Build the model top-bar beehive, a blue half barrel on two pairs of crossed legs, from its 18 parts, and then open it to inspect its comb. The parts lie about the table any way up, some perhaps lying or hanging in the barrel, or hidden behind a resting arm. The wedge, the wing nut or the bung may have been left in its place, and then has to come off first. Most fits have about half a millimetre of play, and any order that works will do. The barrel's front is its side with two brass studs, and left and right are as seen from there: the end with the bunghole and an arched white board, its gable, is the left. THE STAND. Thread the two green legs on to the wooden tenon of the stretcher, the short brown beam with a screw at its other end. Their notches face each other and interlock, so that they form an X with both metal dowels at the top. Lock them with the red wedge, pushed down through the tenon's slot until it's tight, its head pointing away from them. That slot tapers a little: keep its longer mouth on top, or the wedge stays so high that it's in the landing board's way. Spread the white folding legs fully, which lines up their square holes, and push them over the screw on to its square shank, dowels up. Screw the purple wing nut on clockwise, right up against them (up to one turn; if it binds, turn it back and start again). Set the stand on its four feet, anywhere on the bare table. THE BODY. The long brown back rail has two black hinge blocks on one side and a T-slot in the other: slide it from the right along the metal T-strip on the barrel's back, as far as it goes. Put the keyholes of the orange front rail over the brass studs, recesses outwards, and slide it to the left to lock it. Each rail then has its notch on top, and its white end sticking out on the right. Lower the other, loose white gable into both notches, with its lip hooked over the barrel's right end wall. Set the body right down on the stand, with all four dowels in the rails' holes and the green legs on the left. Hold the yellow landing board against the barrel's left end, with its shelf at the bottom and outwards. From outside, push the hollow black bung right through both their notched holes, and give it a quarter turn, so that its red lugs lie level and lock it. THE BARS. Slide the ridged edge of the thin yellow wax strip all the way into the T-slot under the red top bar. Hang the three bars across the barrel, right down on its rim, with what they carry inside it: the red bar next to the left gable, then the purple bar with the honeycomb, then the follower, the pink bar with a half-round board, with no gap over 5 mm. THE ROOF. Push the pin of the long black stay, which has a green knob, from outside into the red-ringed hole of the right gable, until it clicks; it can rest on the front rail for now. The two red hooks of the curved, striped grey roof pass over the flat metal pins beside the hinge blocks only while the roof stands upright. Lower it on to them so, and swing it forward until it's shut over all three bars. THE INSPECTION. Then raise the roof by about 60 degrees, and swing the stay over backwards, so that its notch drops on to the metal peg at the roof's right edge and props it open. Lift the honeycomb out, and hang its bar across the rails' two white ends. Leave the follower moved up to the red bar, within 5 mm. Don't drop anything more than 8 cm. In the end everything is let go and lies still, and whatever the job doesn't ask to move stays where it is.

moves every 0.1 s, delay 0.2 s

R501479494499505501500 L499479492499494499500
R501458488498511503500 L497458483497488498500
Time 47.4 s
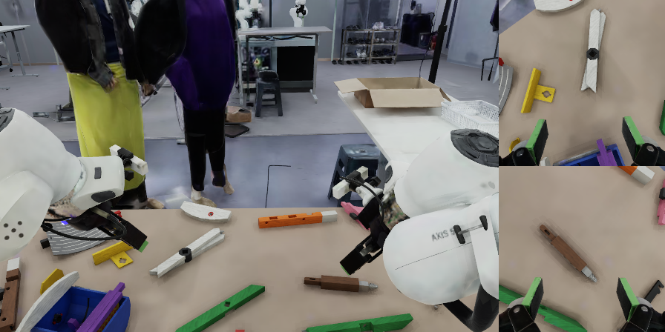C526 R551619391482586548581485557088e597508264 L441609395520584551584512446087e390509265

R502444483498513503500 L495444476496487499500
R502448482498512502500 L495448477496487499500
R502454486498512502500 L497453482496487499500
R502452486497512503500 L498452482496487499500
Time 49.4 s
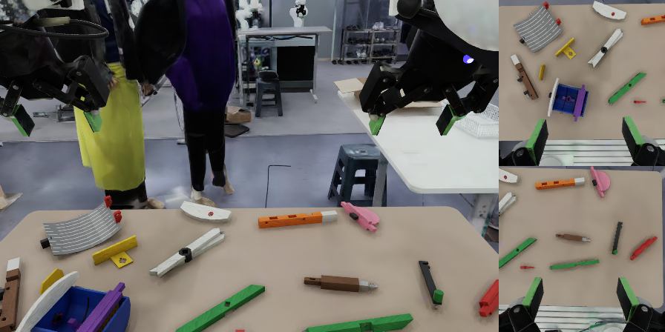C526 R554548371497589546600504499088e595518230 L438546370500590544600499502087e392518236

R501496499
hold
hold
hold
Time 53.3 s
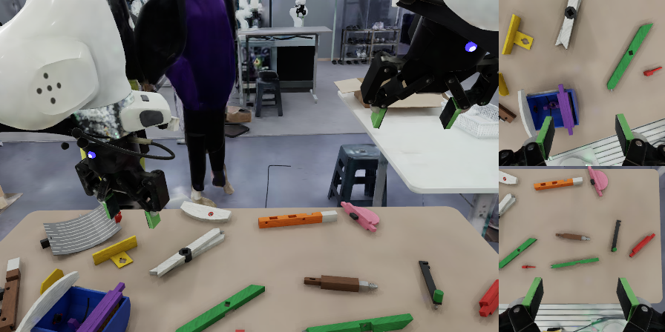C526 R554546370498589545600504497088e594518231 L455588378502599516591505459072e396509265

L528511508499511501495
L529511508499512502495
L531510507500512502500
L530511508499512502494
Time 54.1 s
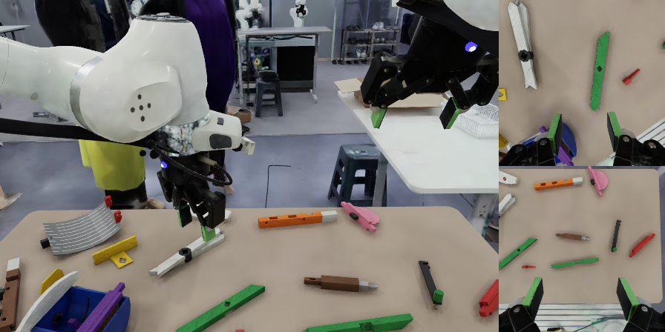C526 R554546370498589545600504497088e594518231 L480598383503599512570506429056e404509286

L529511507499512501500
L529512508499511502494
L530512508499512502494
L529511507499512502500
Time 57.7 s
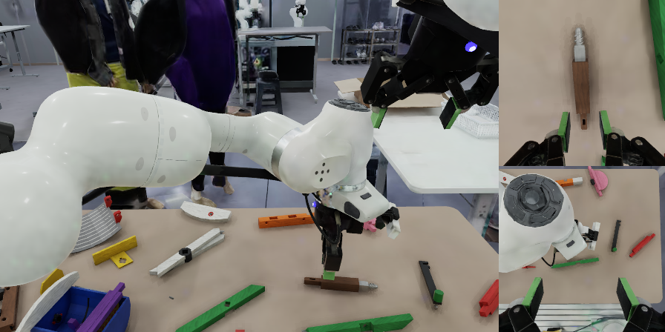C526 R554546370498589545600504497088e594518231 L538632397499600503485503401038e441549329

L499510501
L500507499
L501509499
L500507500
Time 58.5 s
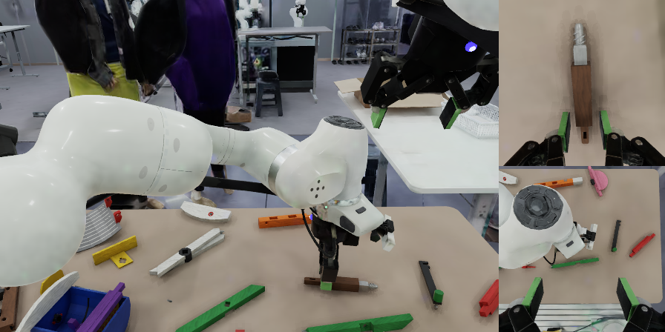C526 R554546370498589545600504497088e594518231 L537640397500600503485503401038e441550330

L501504501
hold
L500500501500500499463
L500501500500500499463
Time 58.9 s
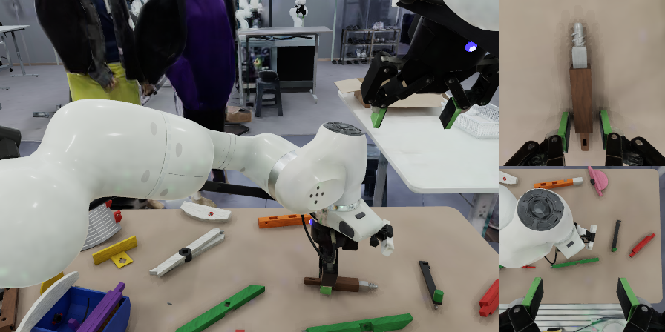C526 R554546370498589545600504497088e594518231 L537642397500600503485503401038e441551330

L500501500500500500465
L500500499499500500475
L500499499499500500480
L501500500500500499480
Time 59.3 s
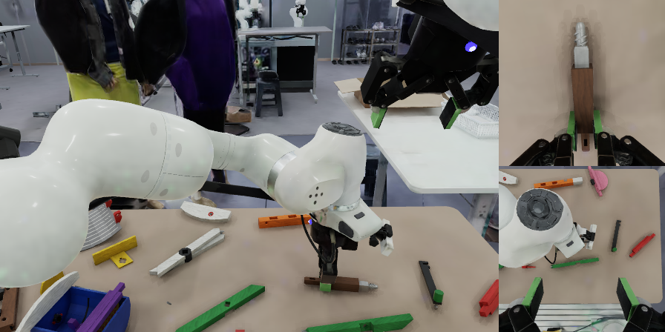C526 R554546370498589545600504497088e594518231 L537642397500600503485503401020e441551330

L501501499500501499480
hold
hold
hold
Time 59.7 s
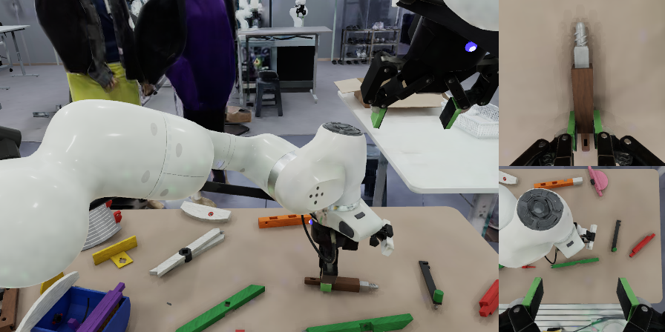C526 R554546370498589545600504497088e594518231 L538642398501600503485503401020e441551330

hold
hold
hold
hold
hold
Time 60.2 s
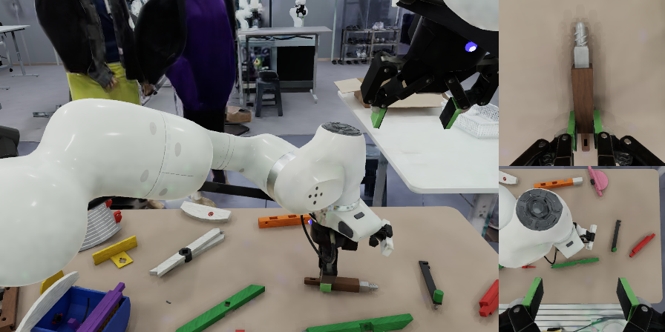C526 R554546370498589545600504497088e595517232 L538642397501600503484503401020e440549329

R497500500495499507500 L497485500
R494499501491497513500 L495471499501500499490
R495498503490496514493 L486465497504501496490
R495499502492497511493 L479471493505503494490
R494501499492497509495 L475477493506503492490
R498500499495498506500 L485486496503501495490
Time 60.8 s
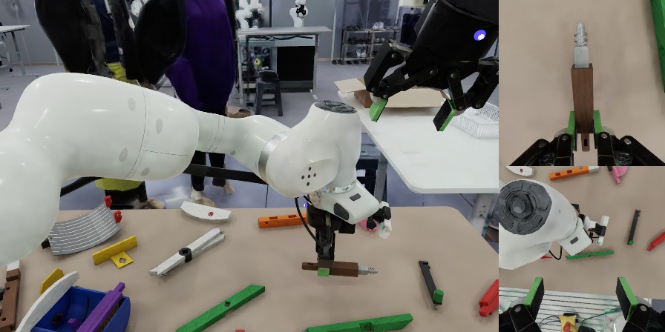C526 R552546371480592534598522499080e598515237 L533630397507600507483508402020e435541326

R498500501495498506494 L488484494503502495490
R495501500494498508494 L488480494504503494490
R496502501492497510493 L478470493506502493490
R499501502495498506500 L483480494504501496490
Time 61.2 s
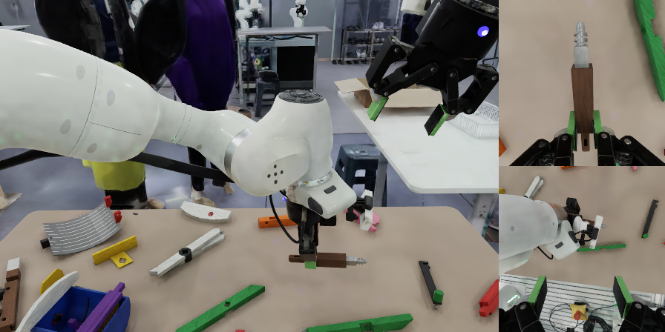C526 R550546371469592525595532499073e599513241 L527622395516598513481516403020e425528320

R497501500495498506494 L490484493503502495490
R495501498494498508494 L491480494504503494490
R497503501492497511495 L481468492506503493490
R499502503496498506500 L487478491503501496490
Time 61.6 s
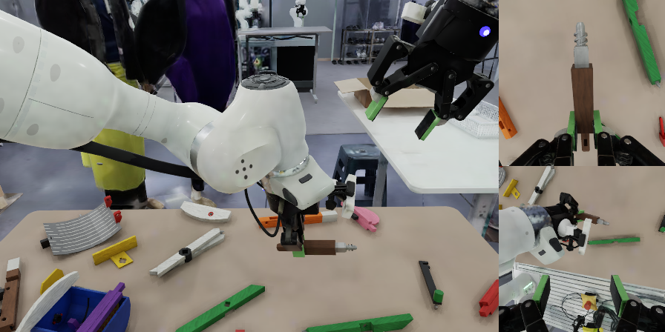C526 R549547371459590516591542498067e601512245 L521612393524595518479524405020e417520311

R497501501496498506495 L492483492503501495490
R495501499494498508495 L493478495504503494490
R497504501491497511495 L486466491506503492490
R499503503495498506500 L489478491503502496490
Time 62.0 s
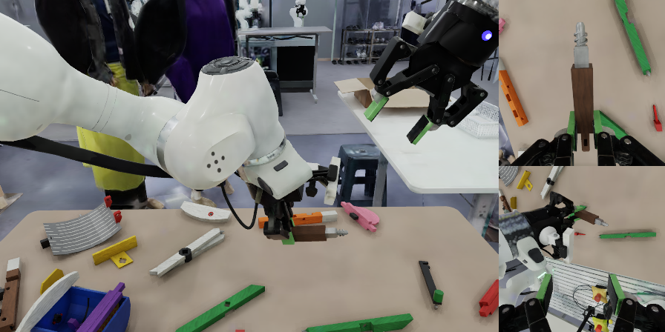C526 R547548372448585508585552497062e602510250 L517602390532592524479531407020e412514300

R497500500496498506495 L495482492503502495490
R496500498494498508495 L497477494504502494490
R498504500492497510500 L492464489506503492490
R499504503495498506500 L493477489504502496490
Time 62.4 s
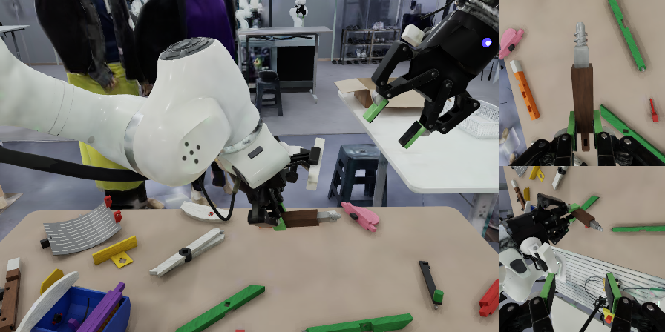C526 R546549372439579499579561494058e603509255 L513592387540587528479539410020e408510288

R496501500496498506500 L499481492503502495490
R496499498494498508500 L503476494504502494490
R498503500492497511500 L501464488506503492490
R499504503495498507500 L498477488504502495490
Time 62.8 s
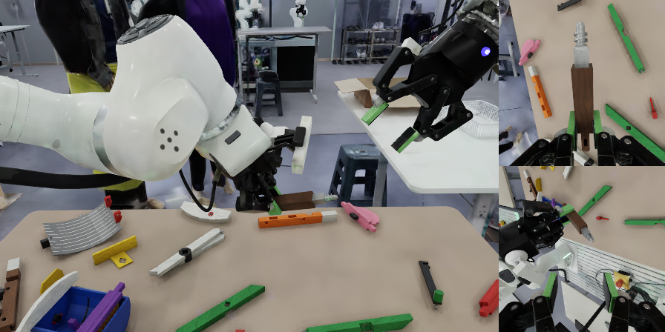C526 R545550372430571491572569491057e603509260 L512581383548582533480546414020e404508277

R497502501496498506491 L503481491503502495490
R496500498494498508491 L510475494504503493490
R497503500492497510493 L512464488506504492490
R499504502495498506500 L505478491504502495490
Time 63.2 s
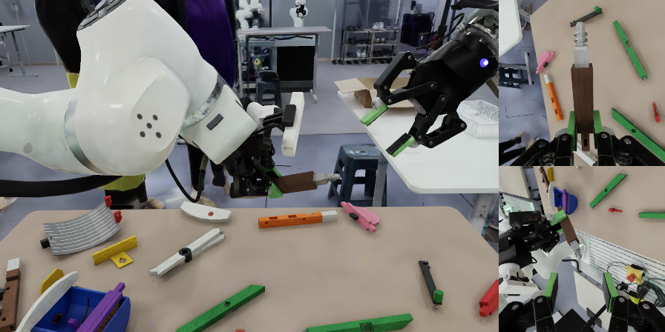C526 R544551373424563485565575487052e603508264 L512572379554576536481553417020e401508270

R496501501496498506500 L509483493503501495490
R496499498494498508500 L518478494504503494490
R498504500492497510500 L524468489506504492490
R499505502495498506500 L513481494503502495490
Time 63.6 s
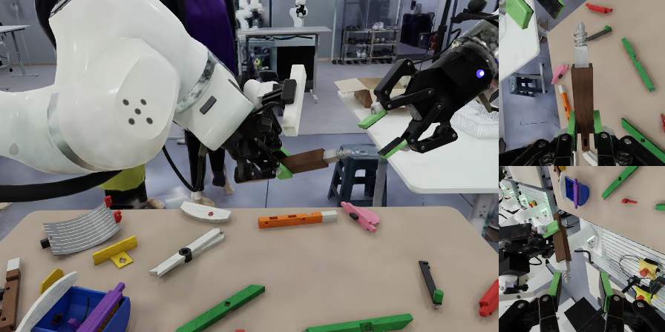C526 R543552373417551477555581481048e603508270 L517560375563567539483561422020e399508267

R496502501494498509493 L503495499
R494500499491497513493
R495506501488496516490 L502498500
R495508502488496515500 L502498499
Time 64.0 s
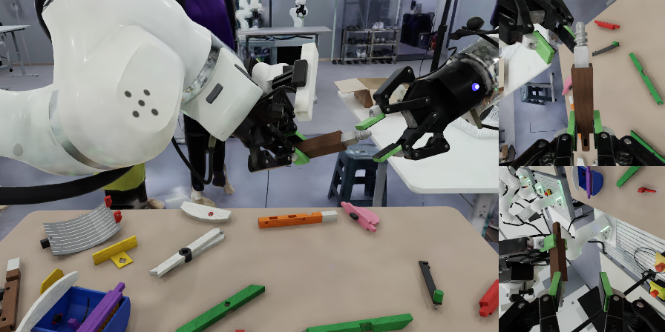C526 R541553373412535469544586474041e602508278 L520556374566563540485564424020e398508266

R494502500489496515495
R495502500489496515500
R494504500489496515500
R494505500489496516500
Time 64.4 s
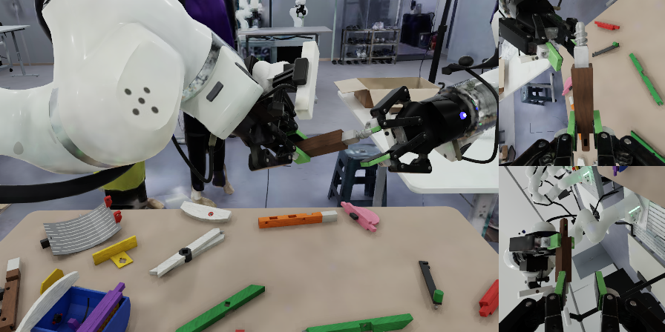C526 R539555373409509460526588461036e599510290 L520555373566563540485564424020e398508266

R494503500489497515500
R495502500488497515500
R493502499488496515500
R493502499489496516500
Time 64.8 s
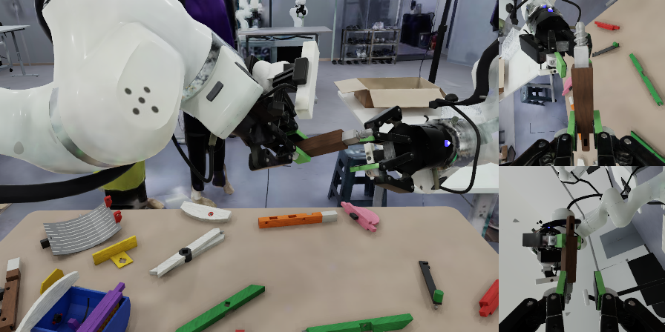C526 R536556374412481457508584447035e596514302 L520555373566563540485563424020e398508266

R493503499489496515500
R494501499488496515500
R493500499488497515500
R493501499488497515500
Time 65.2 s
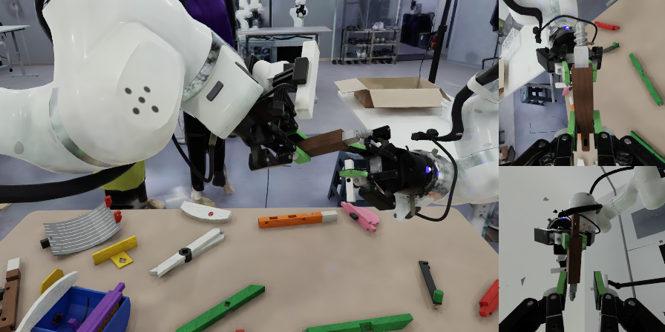C526 R533557373422455457494574433035e593519312 L520555374566563540485563424020e398508267

R493499497492498510500
R494496497496499505500
R495493497499499502500
R495494496498499503500
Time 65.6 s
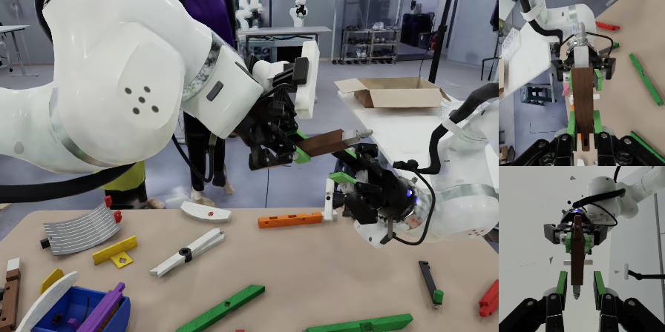C526 R530557373431438461485564425035e590523318 L520555373566563540485563424020e398508267

R494497496497499504500
R495498497497499503500
R498498499
hold
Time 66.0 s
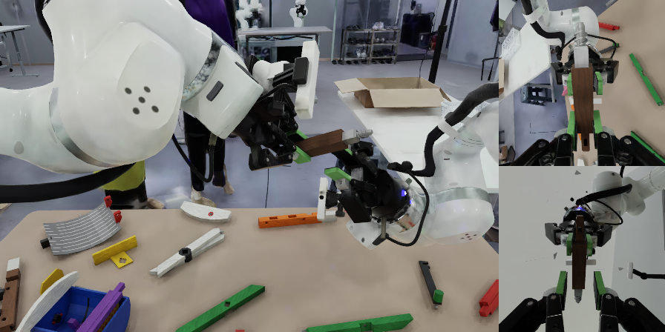C526 R528555371435434462483561423035e589523317 L520555373566563540485563424020e398508267

hold
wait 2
R495494496500499499500
R490489494
R488488493501500498500
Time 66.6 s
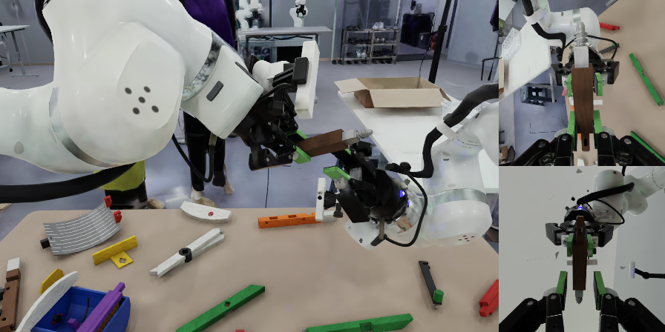C526 R528555371435434462484561422035e589522316 L520555373566563540485563424020e398508267

R490491495
R492493496
R491493495
R493496496
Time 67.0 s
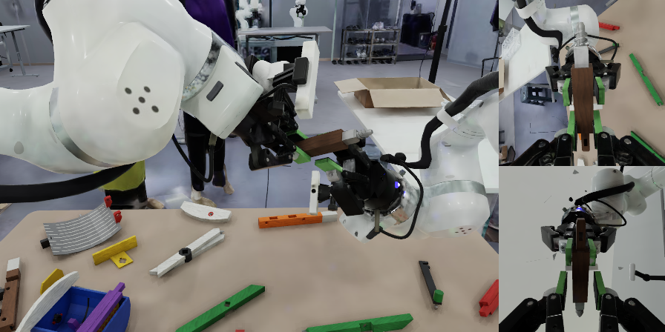C526 R524550369434436461485562423035e589520313 L520555373566563540485563424020e398508267

R498498499
R501501501499501500465
R500501500499500500465
R500501500500500500467
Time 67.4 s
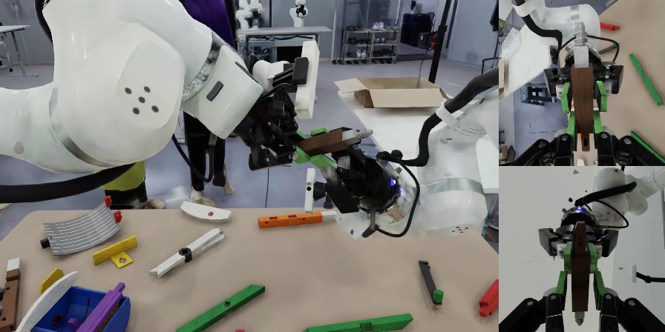C526 R522549368434436462484562423034e589519311 L520555373566563540485563424020e398508267

R500500500500500500477
R500500500500500500480
R500500500500500500480
R500500500500500500480
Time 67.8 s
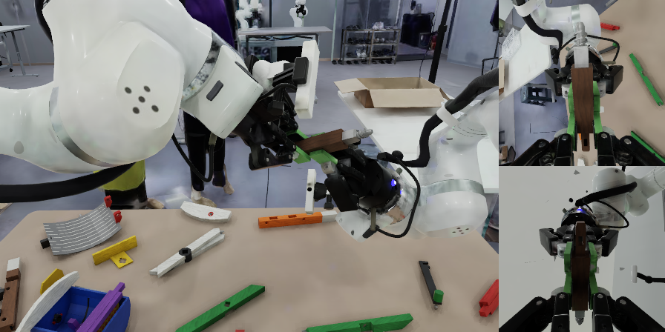C526 R523549368434435462484562423020e589519311 L520555374566563540485563424020e398508267

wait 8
L500500500500500500514
L500500500500500500510
L500500500500500500510
hold
hold
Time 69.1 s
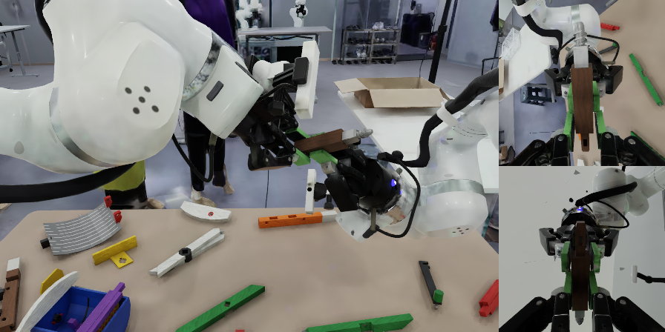C526 R523549368434435462484562423020e589519311 L520555373566563540485563424030e398508266

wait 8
L494494496
L487488493
L483485489
L483486489
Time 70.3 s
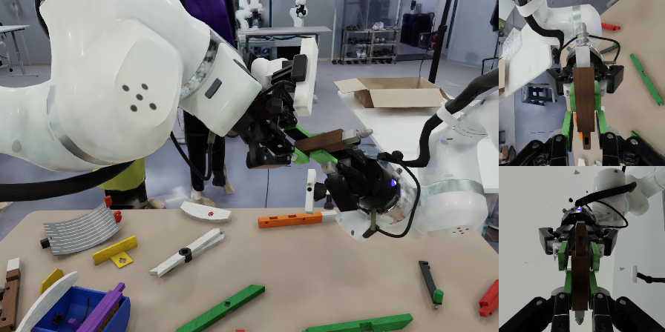C526 R523549368434435462484562423020e589519311 L518552373566563540485564424030e397509264

L492494494
L497499498
L501503500
hold
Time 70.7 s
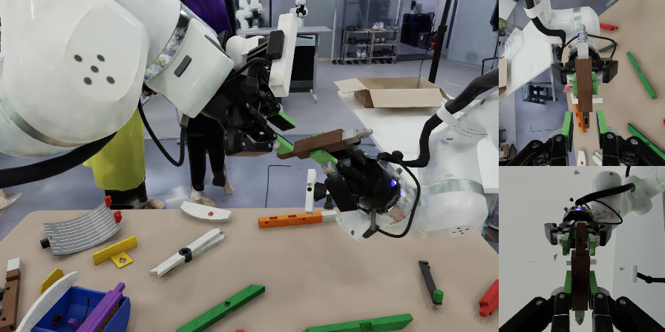C526 R523549368434435462484562423020e589519311 L514549370566564540485563424030e393509259

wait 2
L506505502
L509509504500502500500
L509507505
L506504505
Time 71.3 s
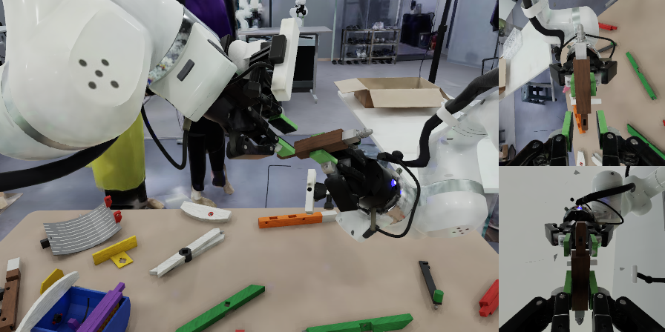C526 R522549368434435462484562423020e589519311 L515551370566564539484563424030e394509261

L505503502
L506505502
L505503503
L504502503
